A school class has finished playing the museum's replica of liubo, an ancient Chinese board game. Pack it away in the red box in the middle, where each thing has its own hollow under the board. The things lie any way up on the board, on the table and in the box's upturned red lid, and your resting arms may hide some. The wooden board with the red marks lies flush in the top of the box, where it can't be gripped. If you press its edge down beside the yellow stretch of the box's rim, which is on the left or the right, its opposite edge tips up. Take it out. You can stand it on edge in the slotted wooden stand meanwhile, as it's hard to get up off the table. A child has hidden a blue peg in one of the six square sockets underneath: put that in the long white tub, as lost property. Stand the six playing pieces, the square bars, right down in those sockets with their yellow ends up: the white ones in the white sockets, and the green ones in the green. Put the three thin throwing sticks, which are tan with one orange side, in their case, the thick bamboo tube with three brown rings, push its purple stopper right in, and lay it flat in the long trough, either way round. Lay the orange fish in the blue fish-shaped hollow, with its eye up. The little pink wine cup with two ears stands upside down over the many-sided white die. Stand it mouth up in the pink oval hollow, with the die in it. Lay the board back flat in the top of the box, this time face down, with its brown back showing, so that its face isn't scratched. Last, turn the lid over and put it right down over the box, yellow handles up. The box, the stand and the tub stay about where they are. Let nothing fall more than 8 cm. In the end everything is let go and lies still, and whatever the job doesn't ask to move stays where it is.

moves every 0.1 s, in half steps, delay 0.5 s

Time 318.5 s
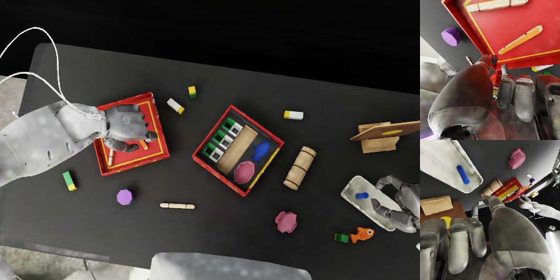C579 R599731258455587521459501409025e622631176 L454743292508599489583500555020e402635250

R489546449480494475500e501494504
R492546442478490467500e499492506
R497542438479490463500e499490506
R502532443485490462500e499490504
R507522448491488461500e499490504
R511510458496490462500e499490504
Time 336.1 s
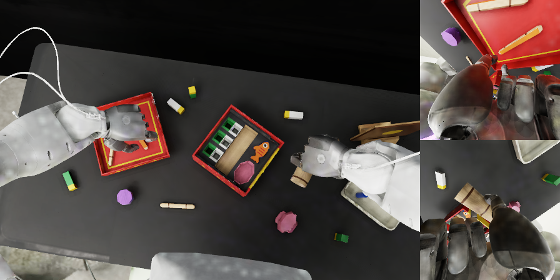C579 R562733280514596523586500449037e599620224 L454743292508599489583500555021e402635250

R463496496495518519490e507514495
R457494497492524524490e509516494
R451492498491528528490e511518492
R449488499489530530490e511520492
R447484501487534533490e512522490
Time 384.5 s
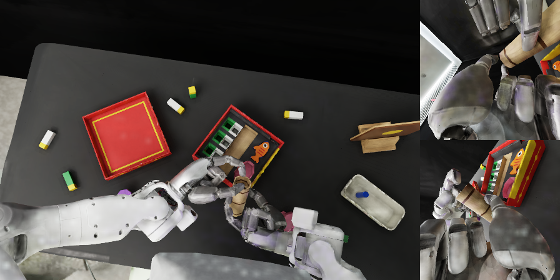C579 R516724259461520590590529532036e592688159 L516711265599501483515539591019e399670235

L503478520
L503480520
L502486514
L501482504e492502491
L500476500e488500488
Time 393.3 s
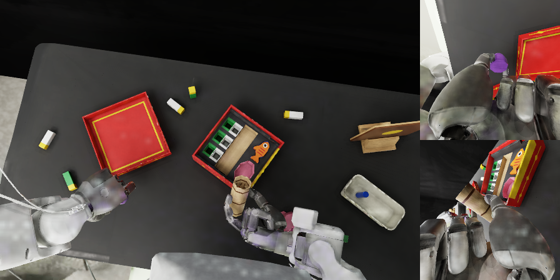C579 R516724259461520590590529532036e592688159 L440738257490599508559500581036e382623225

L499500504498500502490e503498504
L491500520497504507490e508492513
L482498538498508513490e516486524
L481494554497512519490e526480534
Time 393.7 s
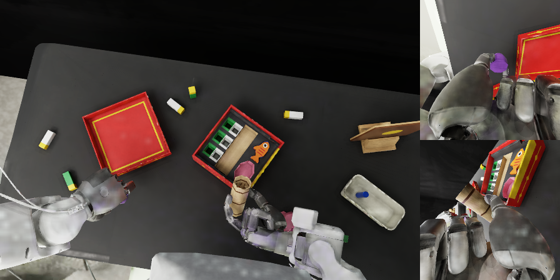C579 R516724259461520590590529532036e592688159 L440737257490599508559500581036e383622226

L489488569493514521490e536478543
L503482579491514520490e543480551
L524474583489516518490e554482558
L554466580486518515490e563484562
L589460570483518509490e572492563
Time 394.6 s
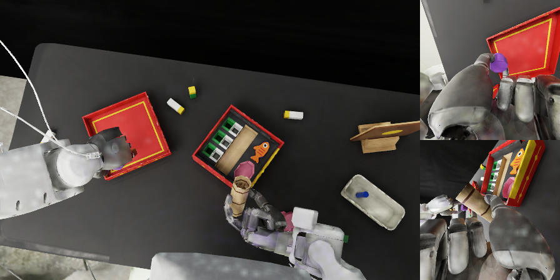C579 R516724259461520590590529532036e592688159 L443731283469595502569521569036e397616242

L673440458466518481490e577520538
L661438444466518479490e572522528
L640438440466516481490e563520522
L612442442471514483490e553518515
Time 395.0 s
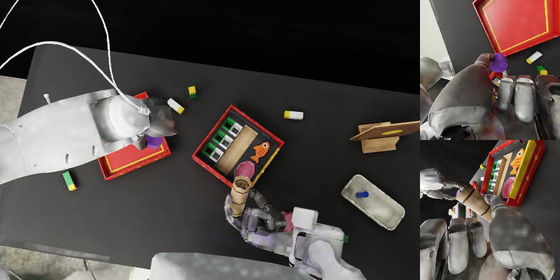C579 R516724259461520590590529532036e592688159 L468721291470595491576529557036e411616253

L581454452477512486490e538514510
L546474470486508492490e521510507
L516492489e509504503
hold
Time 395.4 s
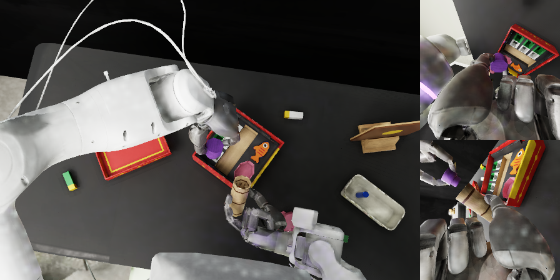C579 R516724259461520590590529532036e592688159 L503708282481594470587530540036e426620260

hold
hold
hold
L499508494
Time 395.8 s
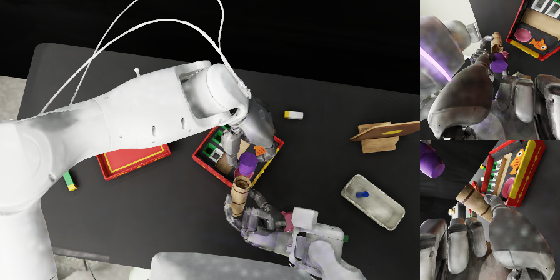C579 R516724259461520590590529532036e592688159 L518700275486590459592527529036e434623262

L498514488
L498518488500498500490
L497516492
L497514492
L497512494
L499512494
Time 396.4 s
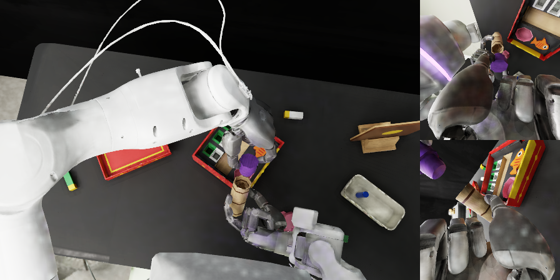C579 R516724259461520590590529532036e592688159 L518701273486590458592527529036e434623262

L499510494502498500490
L497510494e490514500
L497508496e490514500
L497508496
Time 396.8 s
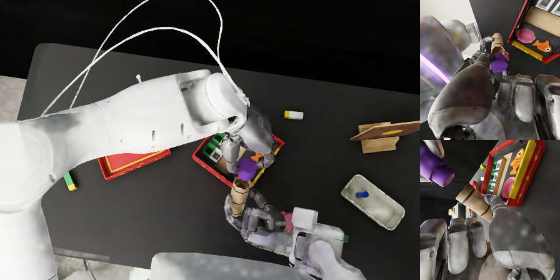C579 R516724259461520590590529532036e592688159 L518704271487590458592527529036e433625262

L499508496
L499508496
L499506496
L498506498
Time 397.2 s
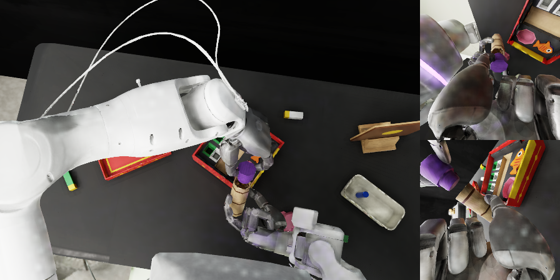C579 R516724259461520590590529532036e592688159 L517706270487590459591527530036e432626262

L498506498
L500504498
L500504498
L500506498
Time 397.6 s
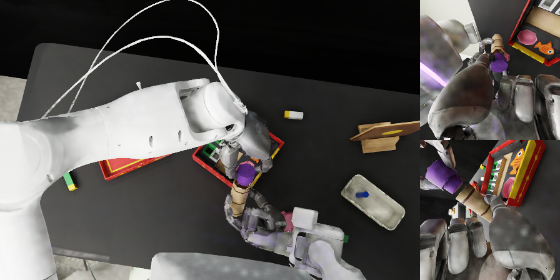C579 R516724259461520590590529532036e592688159 L517707269487590459591527530036e432627262

L498506498
L498506498
L500506498
L499506496
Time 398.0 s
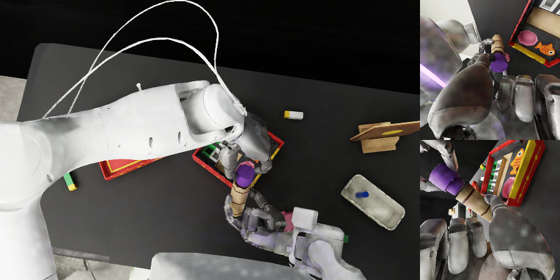C579 R516724259461520590590529532036e592688159 L517708269487590459591527530036e431628262

L500504498e494510499
Le494510499
hold
hold
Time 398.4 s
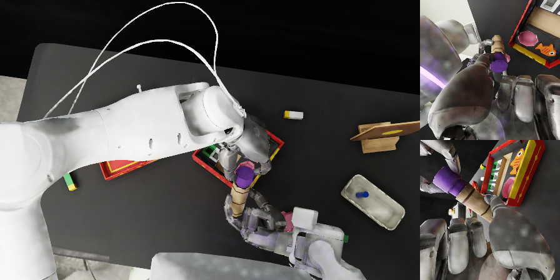C579 R516724259461520590590529532036e592688159 L517709268487590459591527530036e431628262

hold
L500502500
L500504498
L499506496
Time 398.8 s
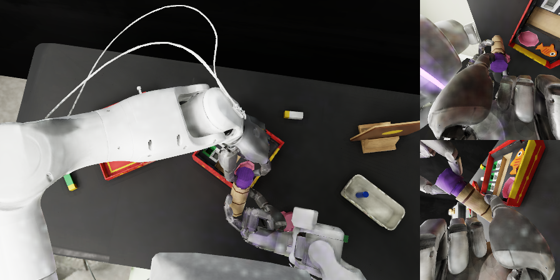C579 R516724258461520590590529532036e592688159 L517710268487590459591527530036e431630262

L499506496
L500504498
L499506496
L499506496
L499506496
L500504498
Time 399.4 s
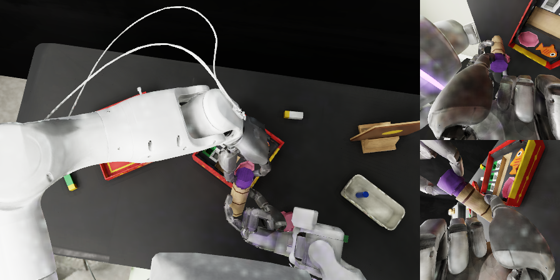C579 R516724258461520590590529532036e592688159 L517711268487590459591527531036e431630262

L500506498
L499506496
L500504498
hold
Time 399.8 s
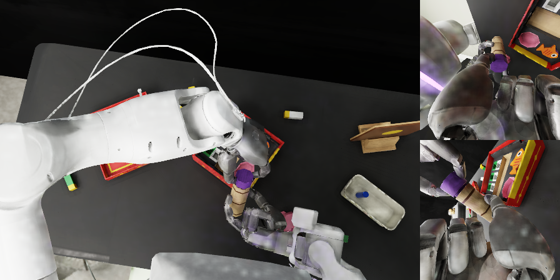C579 R516724258461520590590529532036e592688159 L517712267487590459591527530036e430630263

hold
hold
hold
L500502498500500500516
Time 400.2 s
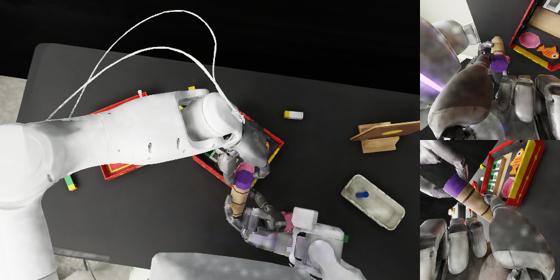C579 R516724258461520590590529532036e592688159 L516712266487590459591527531036e430631263

L500502498500500500516
L500502500500500500516
hold
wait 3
L501490506
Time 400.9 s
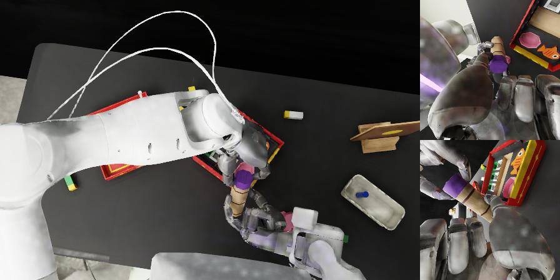C579 R516724258461519590590529533036e592688159 L516713266487590459591527531046e430631263

L502480512
L502474514
L502474514
L502478514
L501490506
hold
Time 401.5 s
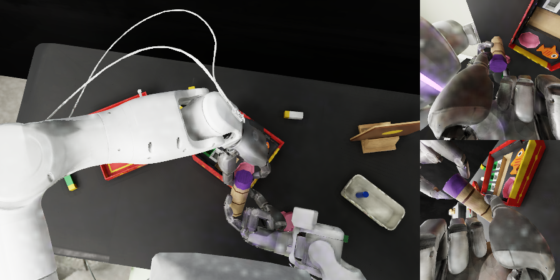C579 R516724258461519590590529532036e592688159 L517712267487590459591527531047e430630262

hold
hold
hold
L493498509500496500500e494498499
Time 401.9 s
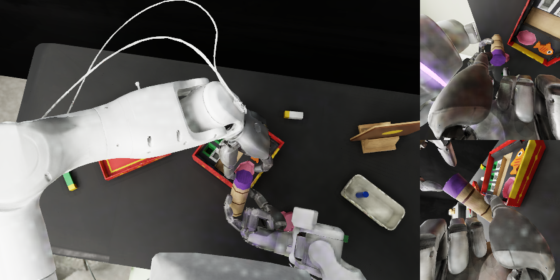C579 R516724259461519590590529532036e592688159 L517707270487590459591527531047e431628262

L475496531502488500500e477494494
L445492558506478497500e453488486
L418486581508468497500e429482478
L393482597509458494500e415482466
L371478601509450490500e403482454
L352472598508444488500e394488439
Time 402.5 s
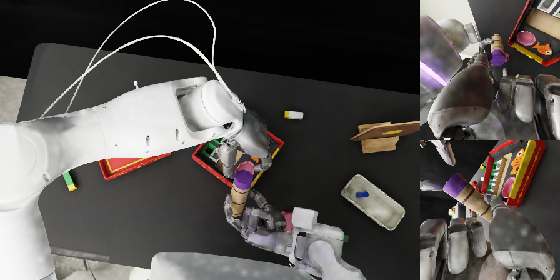C579 R516724258461519590590529532036e592688159 L516707271488590459591527533047e429628262

L340472588508442485500e392496425
L334476573509440480500e396506414
L335480556508438478500e403518405
L344486537506440477500e416530399
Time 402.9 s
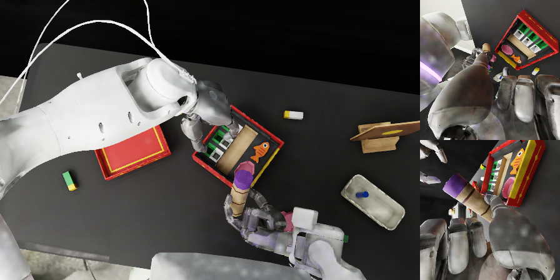C579 R516724258461519590590529532036e592688159 L497704289502593462580521556047e414625256

L355496519504442473500e430538398
L373504505503446471500e443546402
L396510497504452473500e458550410
L417514492502460475500e470548422
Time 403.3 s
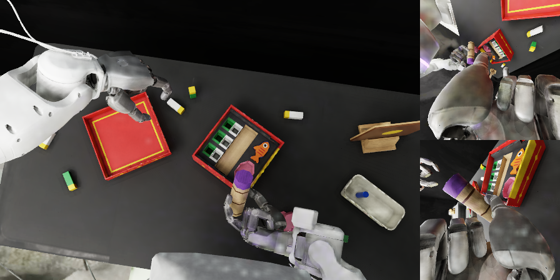C579 R516724258461519590590529532036e592688159 L463699306528593474550509586047e393625240

L439516488500468478500e483542438
L457518487499476484500e490532453
L476514492501486492500e495520472
L492498501501494496500e498512488
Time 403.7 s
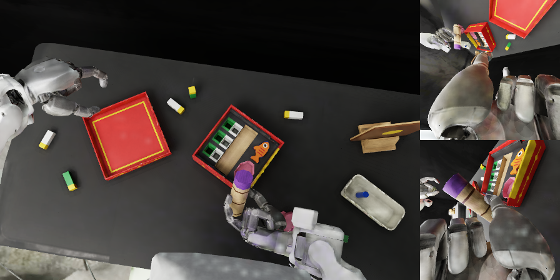C579 R516724258461519590590529532036e592688159 L434699309552585493512501599047e379633220

L499494504
hold
hold
hold
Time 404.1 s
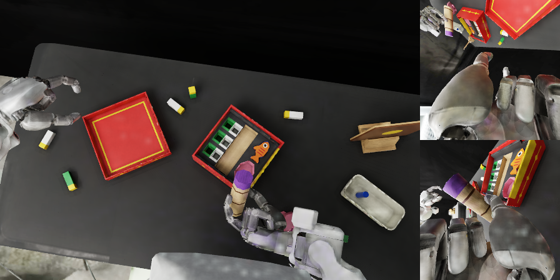C579 R516724258461519590590529532036e592688159 L423703306563577505491501600047e375640208

R500488500
R500476500
R500472500e531480513
R500472498e536476518
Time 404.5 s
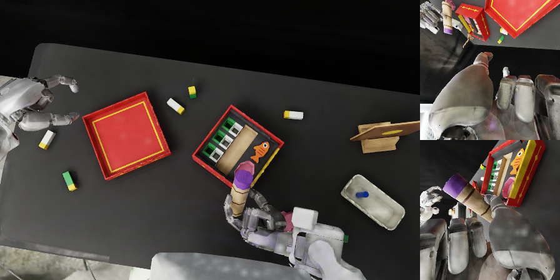C579 R516724258461519590590529532036e593688159 L422702307564576506490500599047e375641207

R504472501
R500484500
R500496500
hold
hold
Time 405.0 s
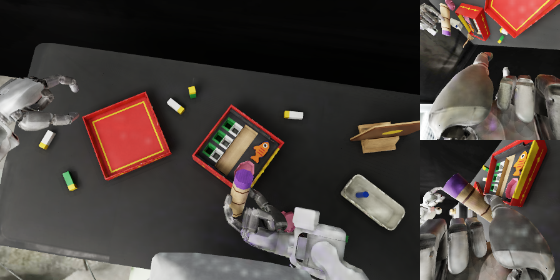C579 R516719258461520590590529532036e595686160 L422702307564576507490500599047e375641207

Re500500502
R498500500502498498490e501500504
R496502503505498493490e501502506
R497504505507498491490e499502508
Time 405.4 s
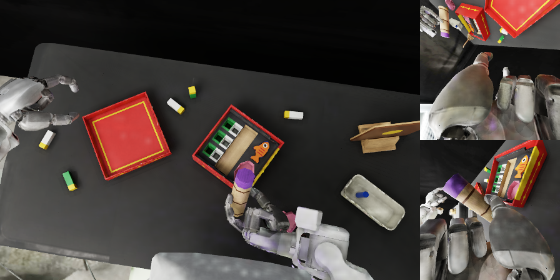C579 R516717258461520590590529532036e598684161 L422702307564576507490500599047e375641207

R495504507509498490490e500504510
R493506509510496488490e498504513
R494506511512496486490e498504514
R492508514515496483490e499504516
R492508515517494481490e499504520
R491506518519494479490e498504523
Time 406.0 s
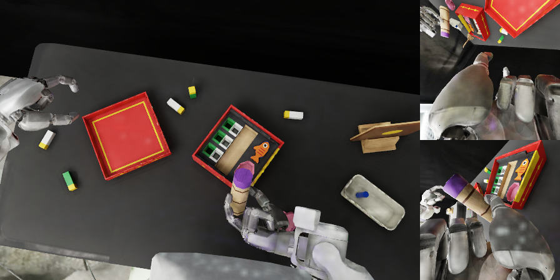C579 R516718259461518590591523535036e598684162 L422702307564576507490500599047e375641207

R491504520520494476490e498504523
R490504522524494476490e498504525
R490502524526494475490e498504527
R490500526528492473490e499502529
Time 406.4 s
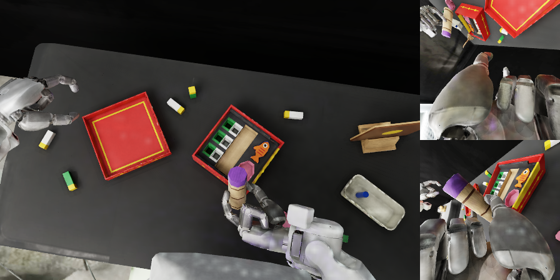C579 R514720261460514591592508539036e597685165 L422702307564576507490500599047e375641207

R489498528531492470490e497502531
R487494529533490470490e497502533
R487490529535490470490e498500535
R485486531538490471490e498498535
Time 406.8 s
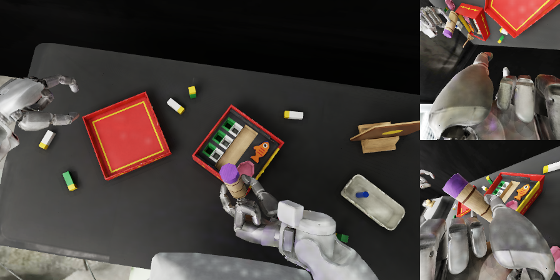C579 R512721266458506590589485543036e597686170 L422702307564576507490500599047e375641207

R483484531539488469490e496498537
R481480532541486469490e497496539
R479476530543486468490e497494539
R474472527545486468490e497492541
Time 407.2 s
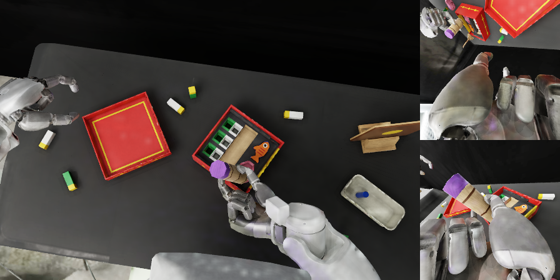C579 R509720272451494587578452541036e597686177 L422702307564576507490500599047e375641207

R472468525549484467490e497492541
R471466523550482469490e497490541
R468466518550482469490e497488541
R464464514553480469490e497486543
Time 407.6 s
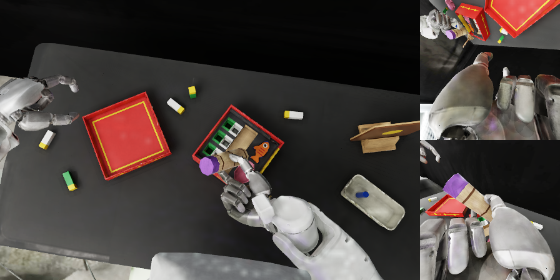C579 R506717277441482579562427530036e596686184 L422702307564576507490500599047e375641207

R461464511553478467490e495484543
R460466505553476467490e497482541
R459468497555474468490e497480541
R460472493555474468490e497478541
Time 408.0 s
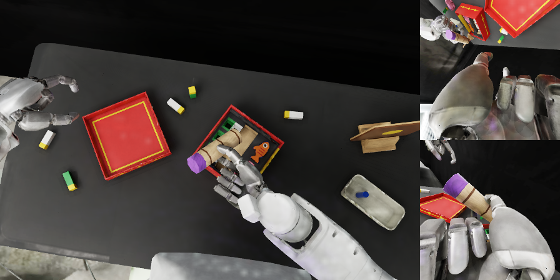C579 R500711282427473562539408506036e596684192 L422702307564576507490500599048e375641207

R461476488553472469490e497476541
R461482484553470467490e497474539
R462490480555470466490e495474539
R466496477553468467490e494472538
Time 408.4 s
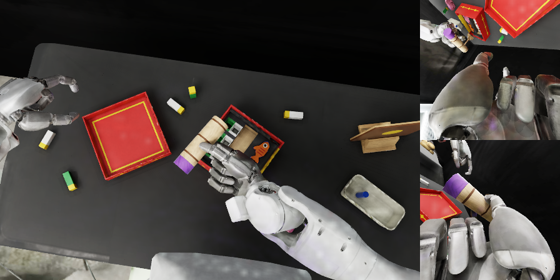C579 R492704283411473536517405472036e595680201 L422702307564576507490500599048e375641207

R472502476553468467490e496470535
R477512473551468465490e496468535
R482518475549466465490e496466533
R488522478549466465490e493466532
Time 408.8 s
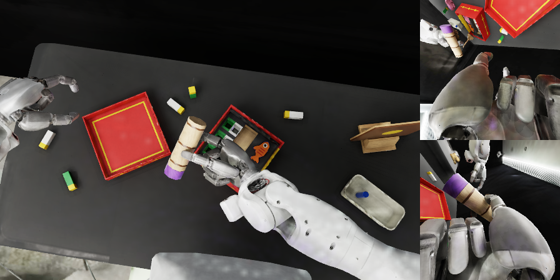C579 R483701280401488507505421439036e594675210 L422702307564576507490500599048e375641207

R497528480549466465490e495466529
R503534483547466464490e495464527
R510536488545468464490e495464527
R517538493542468462490e494464525
